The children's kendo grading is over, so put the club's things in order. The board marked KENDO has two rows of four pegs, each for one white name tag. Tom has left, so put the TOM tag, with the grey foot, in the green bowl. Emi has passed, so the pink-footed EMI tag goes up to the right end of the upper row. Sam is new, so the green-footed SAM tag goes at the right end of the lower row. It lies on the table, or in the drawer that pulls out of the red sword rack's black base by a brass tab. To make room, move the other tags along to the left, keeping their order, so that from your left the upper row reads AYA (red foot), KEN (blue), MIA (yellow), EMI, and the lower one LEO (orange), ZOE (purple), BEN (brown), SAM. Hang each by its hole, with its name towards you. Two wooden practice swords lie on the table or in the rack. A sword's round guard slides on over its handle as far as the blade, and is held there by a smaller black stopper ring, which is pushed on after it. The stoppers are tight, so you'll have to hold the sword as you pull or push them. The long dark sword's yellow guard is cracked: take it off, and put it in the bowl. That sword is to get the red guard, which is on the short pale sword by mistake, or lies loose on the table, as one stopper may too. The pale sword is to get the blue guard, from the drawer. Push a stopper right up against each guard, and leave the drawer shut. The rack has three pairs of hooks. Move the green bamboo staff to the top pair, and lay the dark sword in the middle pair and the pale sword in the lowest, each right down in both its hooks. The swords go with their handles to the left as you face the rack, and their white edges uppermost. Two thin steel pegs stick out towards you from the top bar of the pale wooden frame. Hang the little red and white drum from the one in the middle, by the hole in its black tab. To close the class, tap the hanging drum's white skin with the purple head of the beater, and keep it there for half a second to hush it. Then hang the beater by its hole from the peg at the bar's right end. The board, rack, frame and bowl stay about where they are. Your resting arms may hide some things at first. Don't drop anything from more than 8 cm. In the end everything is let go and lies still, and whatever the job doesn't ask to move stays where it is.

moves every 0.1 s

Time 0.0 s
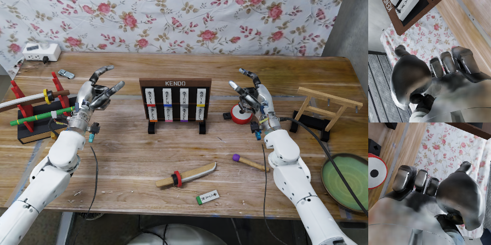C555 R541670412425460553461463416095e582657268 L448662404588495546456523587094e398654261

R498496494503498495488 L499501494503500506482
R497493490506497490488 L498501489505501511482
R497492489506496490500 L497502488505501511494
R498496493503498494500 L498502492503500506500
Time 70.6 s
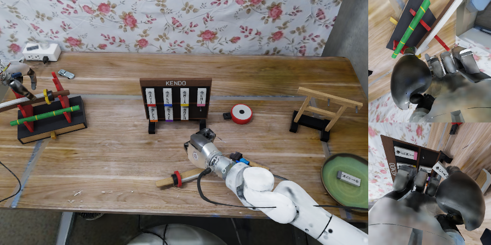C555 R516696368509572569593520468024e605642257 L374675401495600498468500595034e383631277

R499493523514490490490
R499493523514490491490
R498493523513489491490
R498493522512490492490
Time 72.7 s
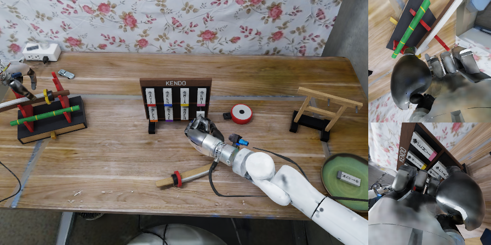C555 R514691386498538592600500502024e603642266 L374675401495600498468500595034e383631277

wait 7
R500501502
R500503503500499501490
R500504504
R501505505499500501490
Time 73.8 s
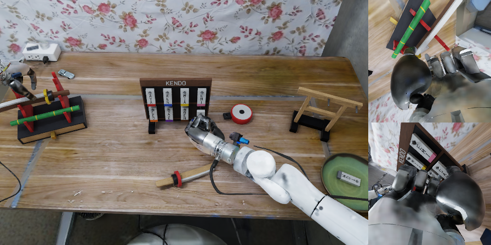C555 R514691387497538593600501502024e602642267 L374675401495600498468500595034e383631277

R500504505
R500503504
R499502504
R499502504
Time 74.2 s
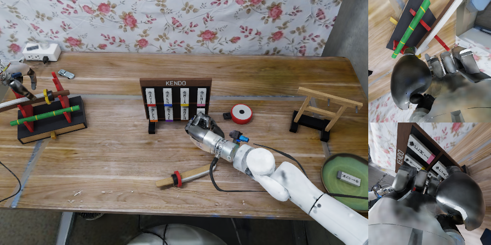C555 R514692389497538592600502502024e601643268 L374675401495600498468500595034e383631277

R499503505
R500502505
R500501503
hold
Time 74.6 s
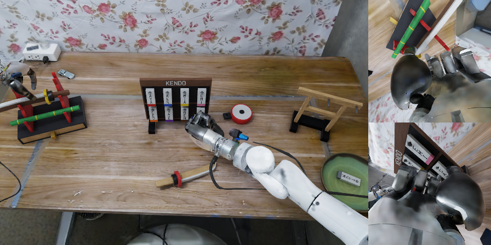C555 R514692391497539592600502502024e600643269 L374675401495600498468500595034e383631277

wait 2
R499501503
R499501505
R499501506
R499501506
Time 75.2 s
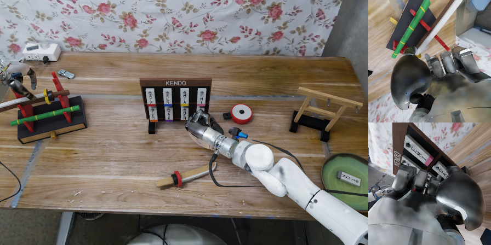C555 R514693393497539592600502502024e599644270 L374675401495600498468500595034e383631277

R500501504
hold
hold
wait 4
L499508501499501501500
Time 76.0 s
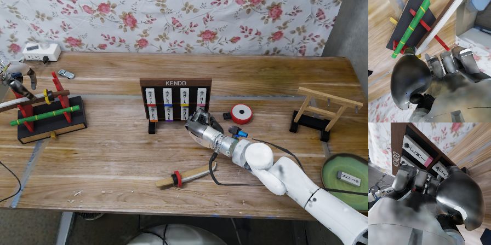C555 R514693394497539592600502502024e599644271 L374676402495600498468500595034e383631277

L499514502
L500516502
L500510501
L500508501
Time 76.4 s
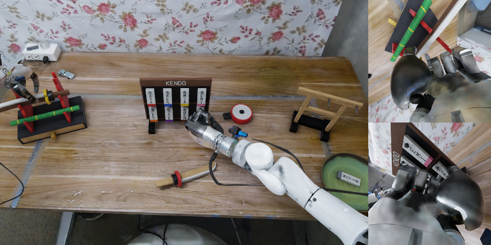C555 R514693394497539592600502502024e599644271 L374680402494600497469501595034e384632278

L500507501499500500500
L500509501
L500508502
L500508501
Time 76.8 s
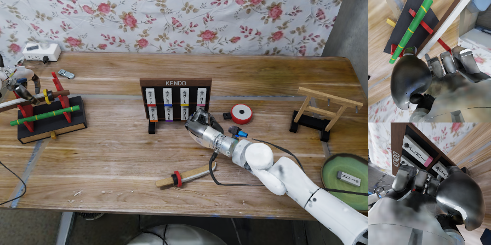C555 R514693394497539592600502502024e599644271 L374683403494600497469501595033e385632279

L500508501
L500506500
L500504500499500500468
L500501500499500500468
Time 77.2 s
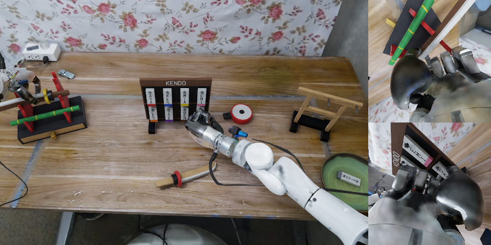C555 R514693394497539592600502502024e599644271 L374685403494600496469502595011e385632279

L500500500499500500493
L500500500500500500493
L500500500500500500493
hold
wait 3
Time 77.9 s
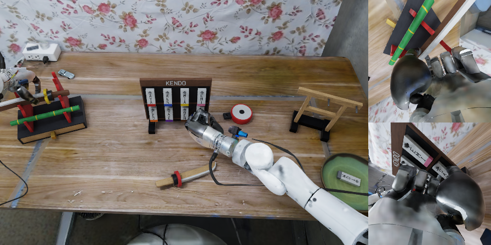C555 R514693394497539592600502502024e599644271 L374685403494600496469502595010e386632279

R500500499500500500517 L500493500
R500500500500500500517 L500486500
R500500500500500500511 L500480501
L500477502
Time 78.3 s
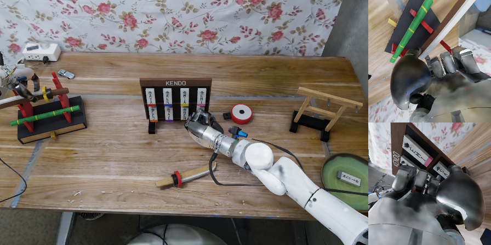C555 R514693394497539592600502502035e599644270 L374681403495600495469503595010e385631279

R500499487 L507477499501501500493
R500497474 L515478495
R506494466500501502500 L525489491501503500493
R512491466501503504500 L531500488500504500493
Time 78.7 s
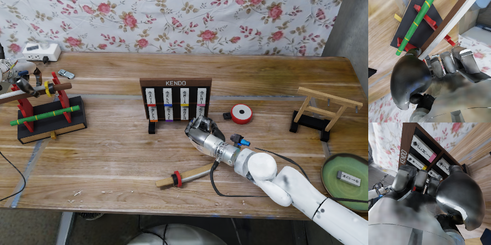C555 R515690385498537593600504501035e604642264 L381675401494600497471502596010e384632277

R520487473502505507500 L533506485499504500493
R523486477503507509500 L534506486500503500493
R527485480504508509500 L534505486500503500493
R527485479503508509500 L535506486500504500493
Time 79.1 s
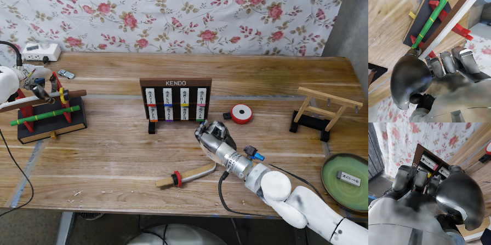C555 R525683377503532595598516492035e609638255 L394676396494600497475502597010e385637273

R527485480503508509500 L535506486500504500493
R527484481503508509500 L535506486500504499493e500506490
R526485480503508510500 L535507486500504499493e500505491
R526485480503508510500 L533508486500504500493
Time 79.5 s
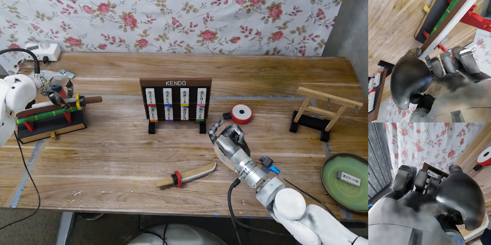C555 R534676371509528595594529483035e613634248 L406678392495600498479501598010e386639270

R526485480503508509500 L533508486500503501494
R526485481503508509500 L535509485499503500494
R526484481503508509500 L537510486499504499494
R526485481503507509500 L535511486500504500494
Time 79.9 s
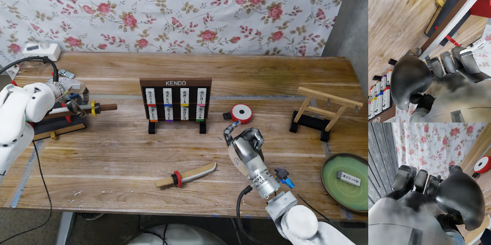C555 R546668364517525595586544473035e615630242 L420681388494600498484501599010e389643268

R526484481504507510500 L534512486500504500494e503505495
R526484481503508510500e500497480 L535513485499504499494e503505496
R526484481503508509500e499498478 L533514486500504500494
R526483481503508510500 L533513487500503500494
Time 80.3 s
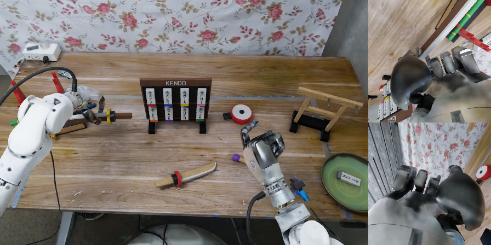C555 R557660357524522595576557468035e616628235 L432686383494600499488500599010e391646266

R527484481503508510500 L535515486499504499494
R526483482504508509500 L535516486499504499494
R515490489502505505500e497501485 L533516487500503500494
R505498496e496504488 L534516487500503500494
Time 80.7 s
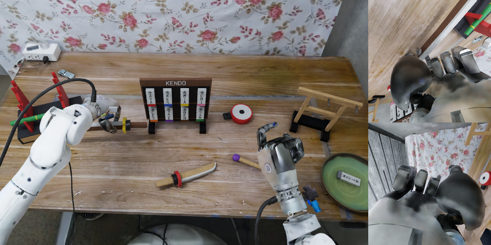C555 R564655352529521593567565464035e616627230 L445692379494600499492501600010e395650265

L535516486500504499494e508507498
L534516487500504499494e508506498
L532516487500504500494
L533515487500504499494
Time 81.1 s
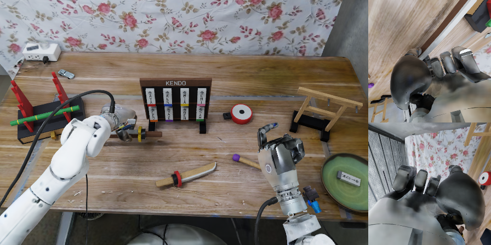C555 R565655352530522593567565464035e615627228 L457698375494600500497500600010e399653264

L534516486500503499494
L532515487499503500494
Re497504494 L522511490
Re497504494 L514512494
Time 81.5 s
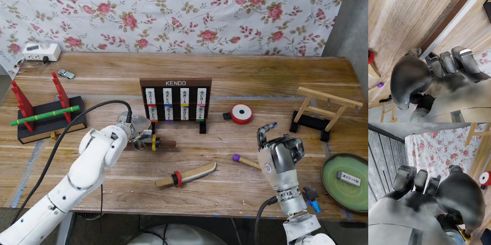C555 R564655352529522593567565464035e615628228 L467703371495600499500501600010e403656264

L510514497500501500494
L511516495
L508512495
L504510498
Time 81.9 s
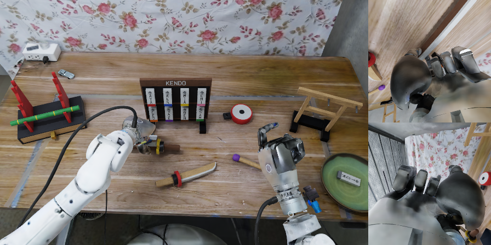C555 R565655352530522593566565463035e615628227 L470708370495600500501501600010e405657263

L501509499
L499510499
L500509499
L500509499
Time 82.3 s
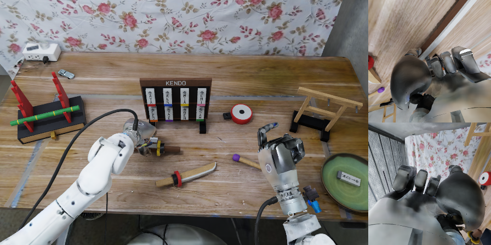C555 R565655352530522593566565464035e615628227 L470711370495600500501500600010e406658263

L500508499
L500507499
L500504499
L500502499
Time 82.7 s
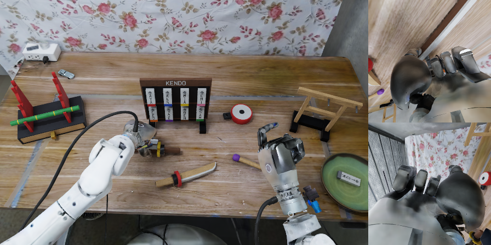C555 R565655352530522593566565464035e614628227 L470713370495600500501500600010e406658261

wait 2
L500502498508501498494
L499503497515501496494
L497506492509500497494
L497506492
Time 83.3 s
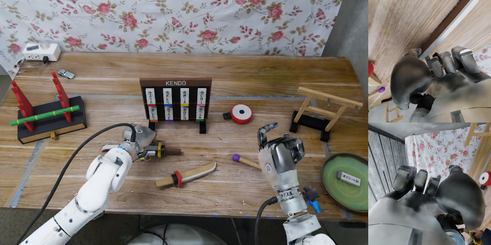C555 R565655352530522593566565464035e614628227 L471713369499599514502486599010e404659255

L498502498499500500522
L498502499499500501522
L498501499499500501515
hold
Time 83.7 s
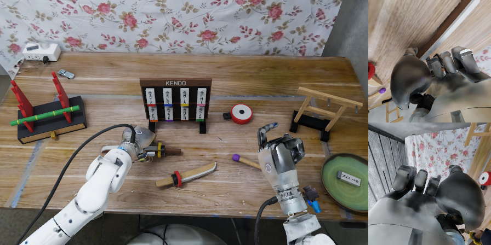C555 R565655352530522593566565464035e614628227 L471714369498599512502488599025e404659254

hold
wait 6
L500488500
L500476500
L492469504502499500500
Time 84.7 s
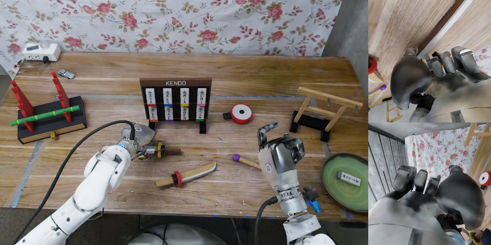C555 R565655352530522593566565464035e614628227 L471710368498599512502488599025e403658255

L484469507502498501500
L474478508502496502500
L469484510503496502500
L466488509502496503500
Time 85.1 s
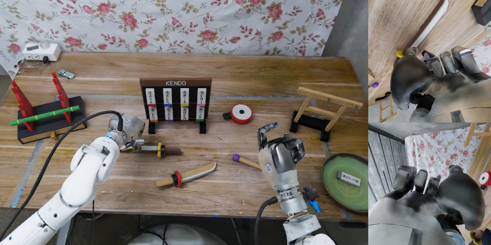C555 R565655352530522593566565464035e614628227 L462700371496599515498485599025e399656255

L466489509502496503500
L466488509502496503500
L466489509502496503500
L466489509502496503500
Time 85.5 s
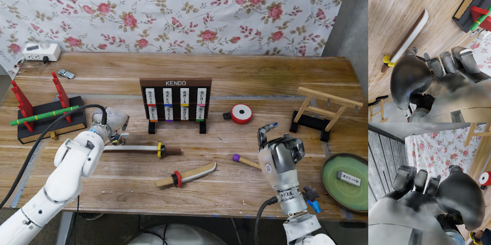C555 R565655352530522593566565464035e614628227 L448695375490598517493482598025e393652254

L466489508502495503500
L465490508502495503505
L465491508502496503505
L465492509502496503500
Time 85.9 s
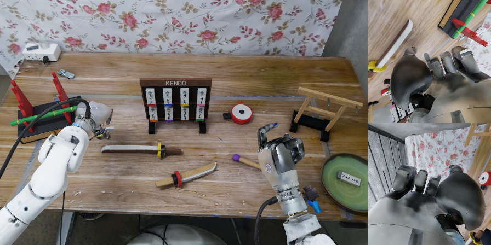C555 R565655352530522593566565464035e614628227 L435691378486597519488479597029e389649253

L464493509502496503500
L464495509502496503500
L463496509502495504500
L463498509501495504500
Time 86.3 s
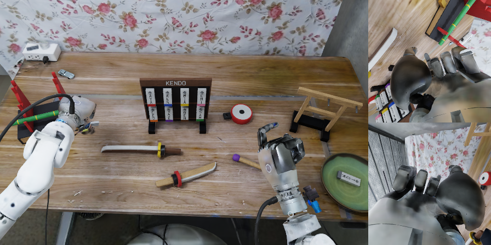C555 R565655352530522593566565464035e614628227 L423688381481596521484476596029e386646253

L464498509502495503500
L463498509502496503500
L463500508502496503500e491490499
L463501509502495503500
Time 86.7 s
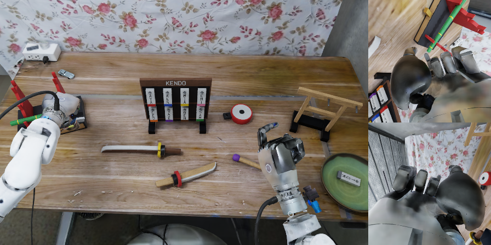C555 R565655352530522593566565464035e614628227 L408687385475594522479472594029e383643252

L463502509501495503500
L464502509501496503500
L463500510502496504500
L477500506502497502500
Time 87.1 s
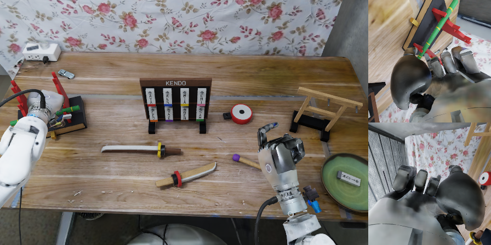C555 R565655352530522593566565464035e614628227 L395688388470593522475470592029e382641252

L480501505501497502500
L479501506501497502500
L477501506501497502500
L486499504
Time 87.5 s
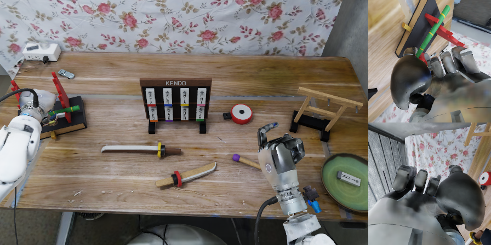C555 R565655352530522593566565464035e614628227 L388688389468592522473468591029e381640253

L488499503501499501500
L488500503
L487501503501498501500
L489501502
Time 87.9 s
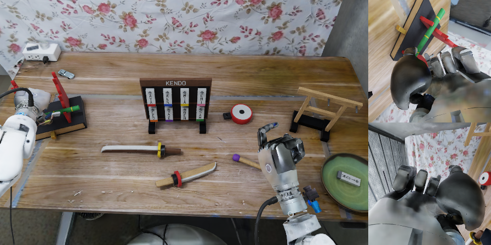C555 R565655352530522593566565464035e614628227 L384688390466591523472467590029e381640253

L492501502
L493501502500499501500
L491500503
L492500503
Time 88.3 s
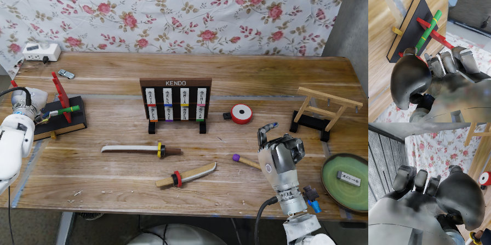C555 R565655352530522593566565464035e614628227 L381688391465591523471466590029e381640254

L495501501
L497500500
hold
hold
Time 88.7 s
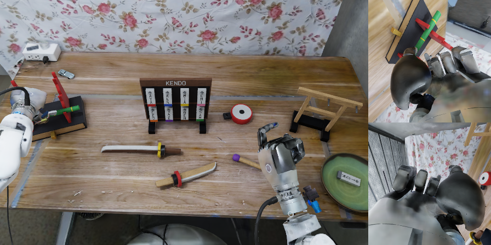C555 R565655352530522593566565464035e614628227 L380688391465591523471466590029e381640254

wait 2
L499508502505499502500
L498514504508499503500
L502522501506500502500
L502517499
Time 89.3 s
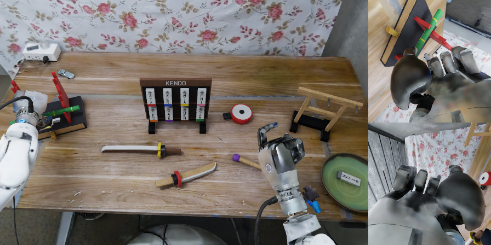C555 R565655352530522593566565464035e614628227 L379692393461587531472457586029e384643252

L501511500
L500508502
L500508502
L500507503
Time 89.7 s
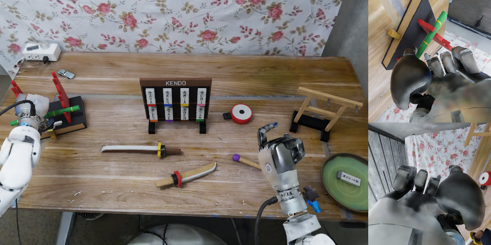C555 R565655352530522593566565464035e614628227 L379695393461587531472457586029e385644253

L501507503
L501507503
L501505502501500500469
L501502502501500500469
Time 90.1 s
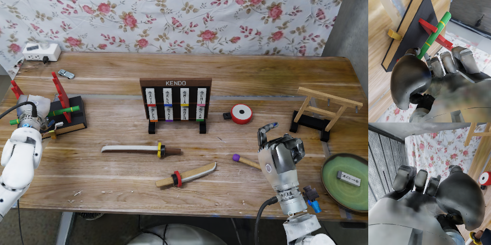C555 R565655352530522593566565464035e614628227 L379697394461587531472457586014e386645253

L501501501500500500489
L501501500500500500489
L501501500500500500489
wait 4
L501493500
L501486500
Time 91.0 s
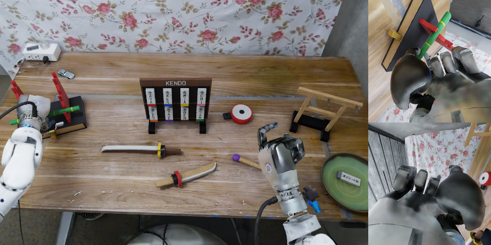C555 R565655352530522593566565464035e614628227 L379696394461587531472457586014e386645253

L501480501
L500479501
L498471502
L496462503501500501490
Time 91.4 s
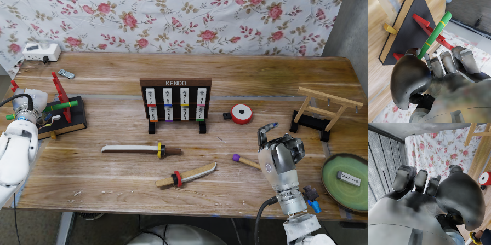C555 R565655352530522593566565464035e614628227 L379688394461587531472457586014e383642254

L490451511504500501490
L487448517506500501490
L482454521507500502490
L482463523507500502490
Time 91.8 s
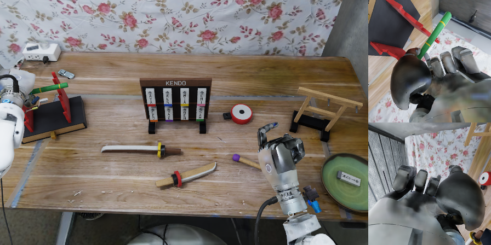C555 R565655352530522593566565464035e614628227 L374671400460584537473451583014e380638256

L480471523506499502490
L480472523506499502490
L486485517505500501490
L492498511503500500490
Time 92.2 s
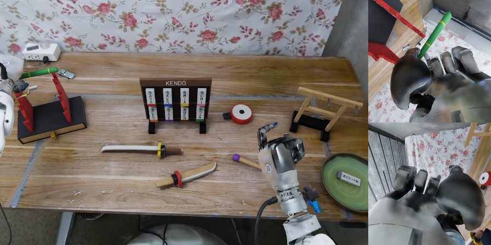C555 R565655352530522593566565464035e614628227 L368663407458580542474445579014e380637260

L496507506
L497506505501500500490
L497504505
L497504505502500500490
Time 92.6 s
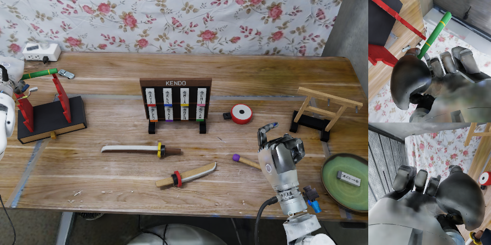C555 R565655352530522593566565464035e614628227 L366666410458580543474444578014e382638262

L497504505
L497503503
L498501502
hold
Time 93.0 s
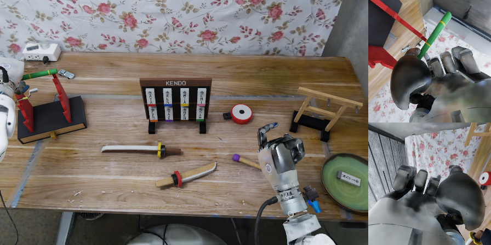C555 R565655352530522593566565464035e614628227 L365668411458579544474443578014e382638263

L500498501
L501498500
hold
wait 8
L499502500500499500490
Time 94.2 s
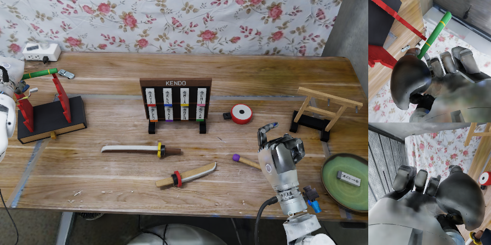C555 R565655352530522593566565464035e614628227 L365667411458579544474443578014e382638263

L499505500500498500490
L500508500499497500490
L501508500499497499490
L501507501
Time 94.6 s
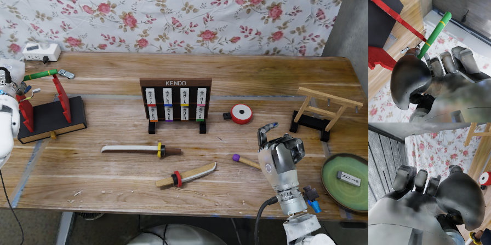C555 R565655352530522593566565464035e614628227 L365669410456579542471443577014e384640263

L500508501
L500508500
L501506500
L501505501
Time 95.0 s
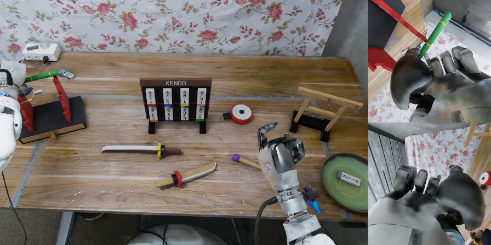C555 R565655352530522593566565464035e614628227 L365671410456580542470443577014e384641264

L500506500499501500490
L500506500
L499505500
L499505500
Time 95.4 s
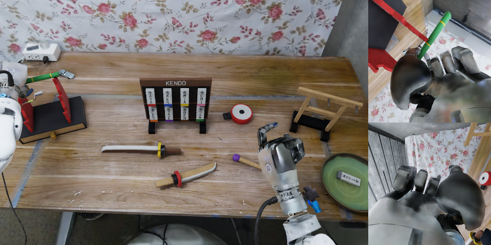C555 R565655352530522593566565464035e614628227 L365672411457580542471443577014e385641264

L499508500
L500510500
L500508500
L500504500
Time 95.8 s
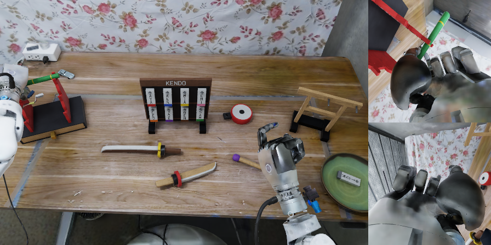C555 R565655352530522593566565464035e615628227 L365675411457580542471443577014e385641264

L500502500
L500502500
L500502500
L500502500
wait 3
R491509499493500504500 L500502500500501500519
R481518499486500509500 L500502500500501500519
R473520498483499511500 L500502499500500500514
